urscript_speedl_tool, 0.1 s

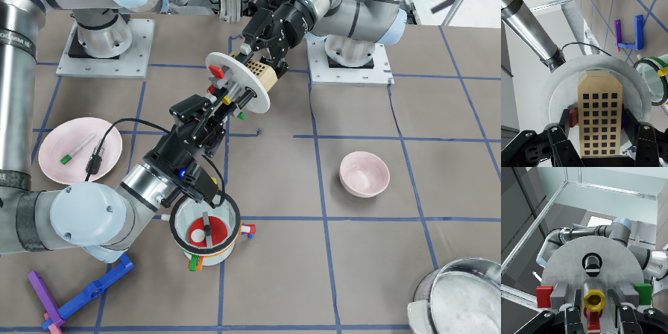R -20 490 419, 60 -22 77, 34 94 1, 33. L 15 477 463, -59 22 -77, 34 94 0, 62. Camera 801, 5 86 50, 100 -5 0

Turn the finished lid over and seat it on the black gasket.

speedl(in_tool([0.000, 0.000, 0.000, 0.00, 0.00, 0.00]), a=5) # right
rq_move(160) # right
speedl(in_tool([0.000, 0.000, 0.000, 0.00, 0.00, 0.00]), a=5) # left
rq_move(193) # left
